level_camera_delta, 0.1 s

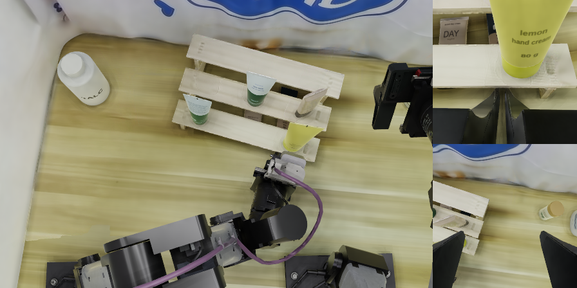R 275 607 205, -2 56 83, 100 -1 3, 87. L 124 884 159, 27 25 93, 96 3 -29, 6. Camera 905, 0 98 20, 100 0 0

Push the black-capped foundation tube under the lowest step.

R500500500500500500500 L489491483497498501501
